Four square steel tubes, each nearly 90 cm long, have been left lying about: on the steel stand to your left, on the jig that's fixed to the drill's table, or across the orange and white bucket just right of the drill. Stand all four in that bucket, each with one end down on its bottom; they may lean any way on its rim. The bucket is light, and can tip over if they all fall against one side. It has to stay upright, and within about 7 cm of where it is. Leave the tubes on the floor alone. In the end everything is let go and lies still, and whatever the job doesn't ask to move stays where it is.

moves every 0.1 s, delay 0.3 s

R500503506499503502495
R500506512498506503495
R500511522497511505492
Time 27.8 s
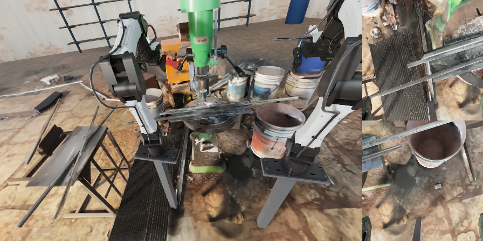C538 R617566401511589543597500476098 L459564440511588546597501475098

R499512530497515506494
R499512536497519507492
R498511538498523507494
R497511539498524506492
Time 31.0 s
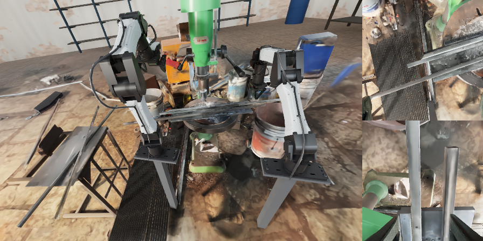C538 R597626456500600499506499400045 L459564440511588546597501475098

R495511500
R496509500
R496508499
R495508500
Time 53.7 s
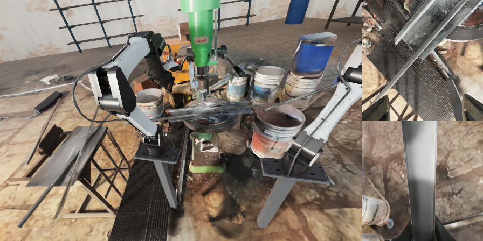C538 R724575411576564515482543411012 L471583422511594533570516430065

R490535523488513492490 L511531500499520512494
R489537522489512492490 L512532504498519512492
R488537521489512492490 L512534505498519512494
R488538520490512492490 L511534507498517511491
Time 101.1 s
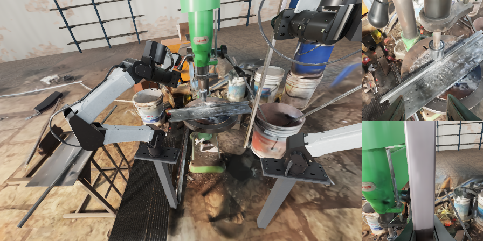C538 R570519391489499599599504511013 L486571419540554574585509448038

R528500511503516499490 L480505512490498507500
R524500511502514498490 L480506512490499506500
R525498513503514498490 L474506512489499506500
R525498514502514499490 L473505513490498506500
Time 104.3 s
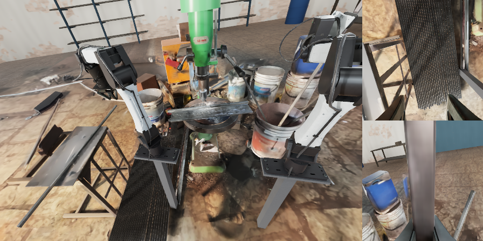C538 R659549427590500544543519412013 L392595436502598521598502481038

R524535501504509508490 L465518488493501499500
R524533499505509508490 L467518488493500499500
R523533499505509508490 L467520487494500499500
R523532499505510507490 L467521486494501499500
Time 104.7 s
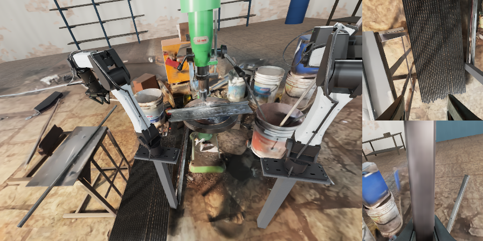C538 R667562428592509538536520409013 L380599433501599516598502483038

R522531500505510507490 L468521486494501499500
R522530501505510507490 L468523485494501499500
R523527501507510506490 L469524485494501499500
R523522502508510505490 L470524484494500498500
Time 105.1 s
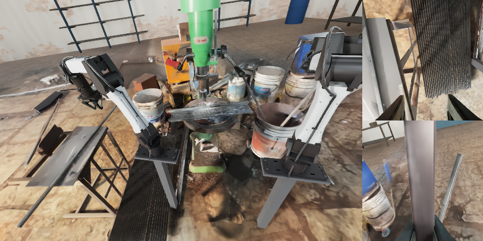C538 R674576429593518532528521406013 L368604430500599512599502485038

R523520503508510505490 L471526484494500498500
R523520505508510504490 L472527484494501498500
R522521505508510504490 L473528484494501499500
R521524505508510504490 L474530483495501499500
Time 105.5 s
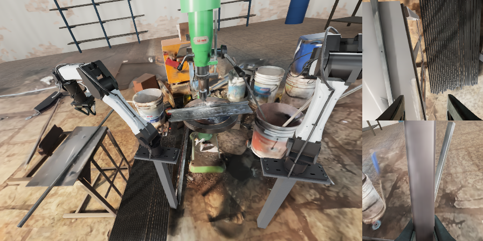C538 R680591429593528525520521404013 L357611426499600509599502486038

R521525505508510504490 L474531482495500499500
R521525505508509503490 L474531483495500499500
R520526505508509503490 L475534484495501499500
R519527505507509503490 L476536485496501499500
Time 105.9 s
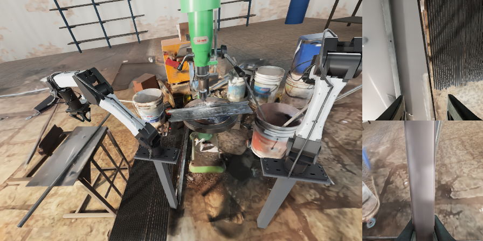C538 R686604430592534520512523403013 L348618421499600505599501488038

R518526507508508502490 L478537485496501499500
R517524507508507501490 L482537487496501499500
R515521506508507500490 L486535489496501499500
R513516506507506500490 L490531491497501499500
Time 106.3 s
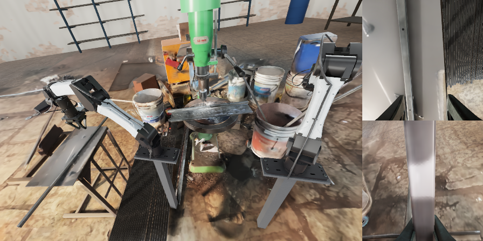C538 R690618431590540514505524403013 L339627417498600503599502489038

R511511506507506499490 L493527492497501498500
R511505506507505498490 L495523492497501498500
R510502505507505498490 L497523493497501498500
R509501504506505498490 L498521494498501498500
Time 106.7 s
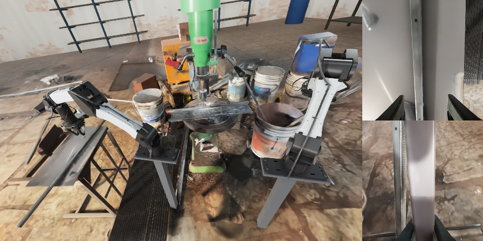C538 R693629431589544511500525403013 L334636414497600501599503489038

R509500505506504498490 L501520494498501497500
R509499505506504498490 L504522494497500496500
R508499505505504498490 L505525494497500495500
R508499505505504498490 L507527493497500494500
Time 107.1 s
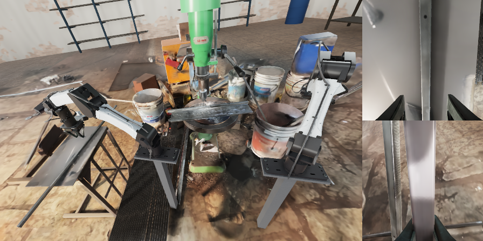C538 R694633431589544511499526404013 L332639414494600501599506489038

R508498505505504497490 L507527493497501494500
R508496504505504497490 L508524493497501494500
R507493504505504497490 L508521494497501494500
R507491503505504497490 L509520494497500494500
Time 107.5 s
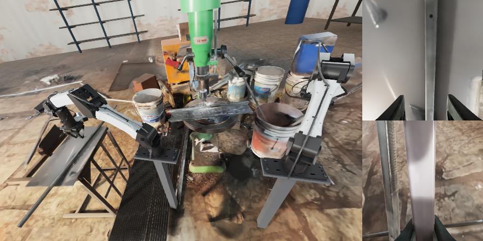C538 R694636432589545511498527404013 L330640414493600502599507489038

R507491503505504497490 L508519494497500494500
R507490503505504497490 L508518495497500495500
R506492502504504497490 L508517495497500495500
R504495500503503498490 L507514495498500496500
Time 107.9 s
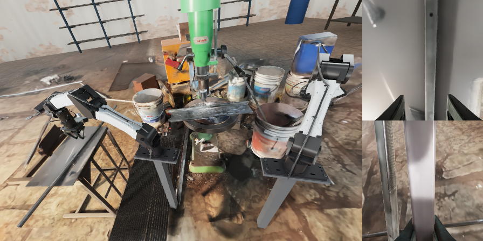C538 R695637432589545511498527404013 L330641413494600501599506489038

R502498498 L505509496498500497500
R501501498 L503505497
L501502499
hold
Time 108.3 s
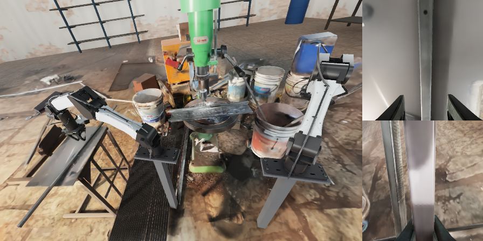C538 R696634433590543511496532405013 L332645413497600500599503489038

L500498500
hold
hold
hold
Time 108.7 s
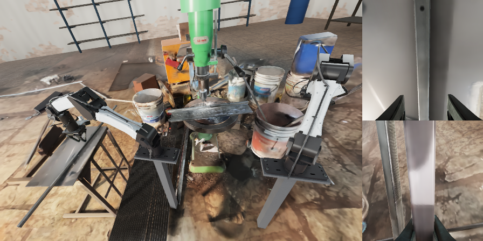C538 R696635433590542510495531405013 L332646412498600499599502489038

L500498501
L499498501
L499498501
L499498501
R499511502 L498509501
R499522504501500501490 L497520501501500502500
R497533505 L499524500
R495539504499500504490 L502522499
R495534505500500503490 L499514500
R496527506 L499513500
R495523503501500502490 L501515499
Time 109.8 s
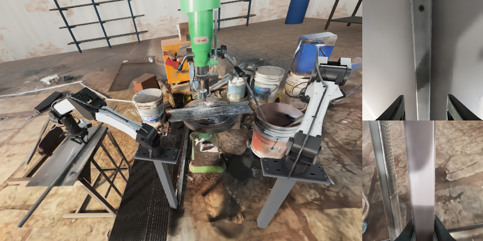C538 R697641434590542510495532405013 L332652412497600499599503489038

R494522501 L502517499
R494519499498500502490 L502518499
R494518499497500502490 L502518499
R495515498497500502490 L502517499
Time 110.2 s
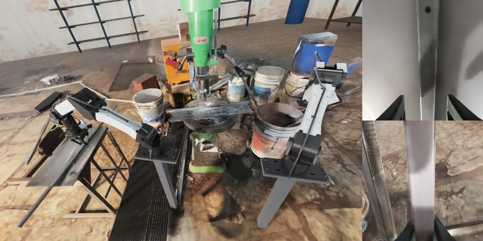C538 R697648436590543511494535407013 L331653412495600500599505489038

R495512497497500501490 L502516499
R495510497497500501490 L502514499499500499461
R495510496497500501490 L502514499499500499461
R495510496497500501526 L502512499500500499486
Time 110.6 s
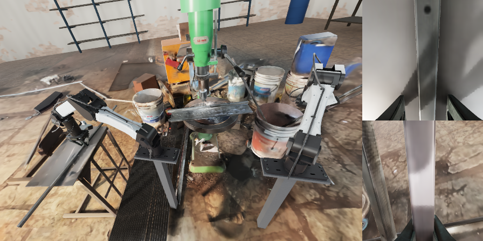C538 R697650437589544512494536407013 L331655412496600499599504489038

R495510496497500501526 L502511499500500499488
R495510496497500502520 L503511499500500499488
R495511496497499502500 L503510499500500498488
R494508495497499502500 L503510499
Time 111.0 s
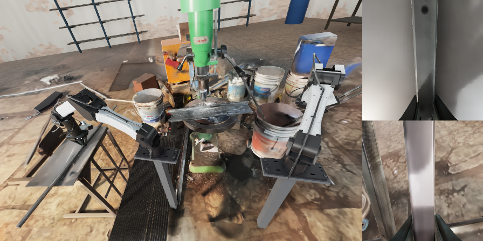C538 R697650437590543511494536407028 L331655412496600499599504489013

R493503494497499502500 L503509499
R491493491497499502500 L503503499
R489482488498499502500 L503498499
R488466488 L502481500
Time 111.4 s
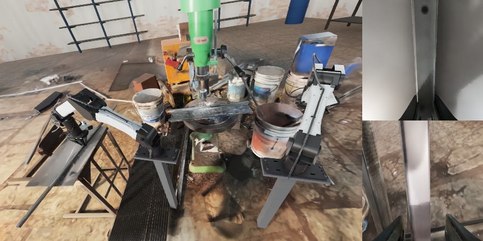C538 R697650436590543511494536407038 L331655412495600499599505489013

R489456488 L502464500
R493462494 L495465501
R496474497 L484469505502500508490
R496487498 L485475505502500508490
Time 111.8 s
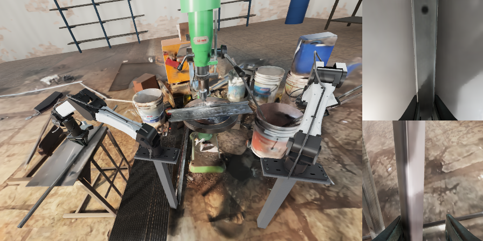C538 R694648432588546509493532406038 L334655411501600498599499489013

R495492497 L487477504502500507490
R496491498 L487477504502500507490
R496491498 L487477505502500507490
R497490500 L488478504502500506490
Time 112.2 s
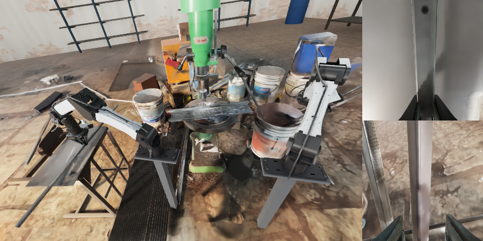C538 R693643432589545510493534406038 L335652411502600497599498489013

R498490502 L490481504502500505490
R499495502 L494485502502500504490
R498500501 L498489501
R498502501 L500494501
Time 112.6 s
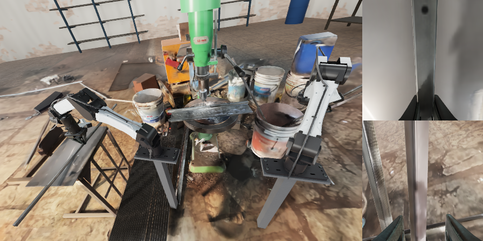C538 R693641431589545510493534406038 L333650412499600498599501489013

R499502501 L503501500
R499501502 L504507499
L504507499
L505507499
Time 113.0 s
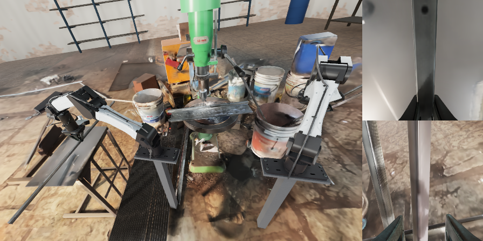C538 R692640431589545510493534406038 L331645412495600500599505489013

L503505500
L502504500
L502504500
L501503500
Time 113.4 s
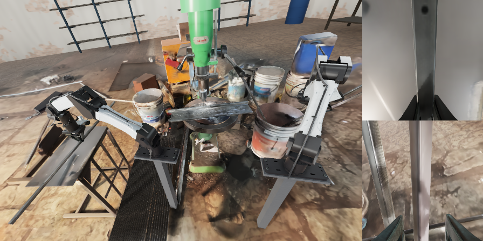C538 R692640431589545510494534406038 L332646412496600499599504489013

hold
hold
hold
R498497501 L500495502
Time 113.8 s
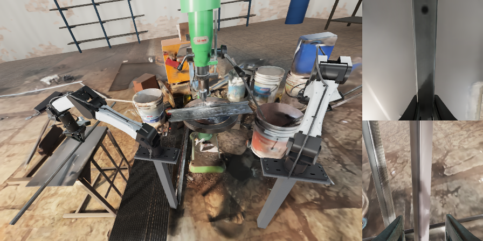C538 R692640431589545510494534406038 L332647412497600499599503489013

R495495502499499500500 L501489502
R492490503499498500500 L503479505
R490485504500497499500 L504469509502500501490
R487480504500496498500 L505457516504501502490
R485480504500496498500 L506447521506501504490
R489485503499497499500 L503453521506501505490
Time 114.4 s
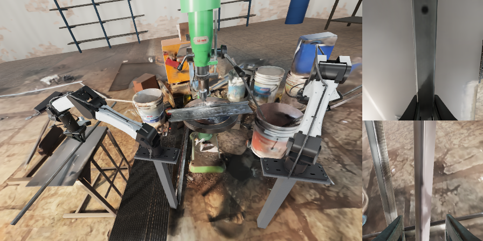C538 R690640432588546511495533406038 L334646411500600498599500489013

R489485503499496499500 L508455526507501505490
R487485501498496499500 L514458529507500503490
R485483502498495499500 L520460528507500501490
R480477505498494498500 L528459532508500500490
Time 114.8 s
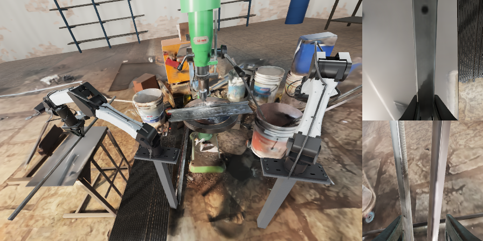C538 R686634434588544515499535406038 L337636414500600502599500488013

R475473505498492498500 L533459534509501499490
R471470505497491497500 L536462534509500498490
R470468505497491497500 L535466533509500498490
R469469504497490497500 L534470531508500497490
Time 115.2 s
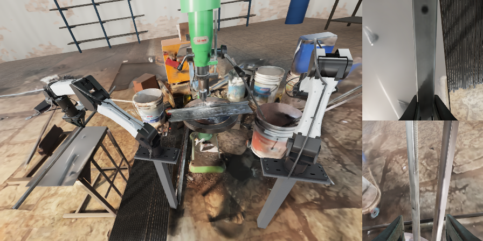C538 R680629435588544520503535406038 L341624421498600508599503486013

R469470503497490497500 L534473529508500496490
R469471502497490497500 L535474528508500496490
R469472502497490497500 L536474528508500496490
R468472502498490496500 L537473528509500497490
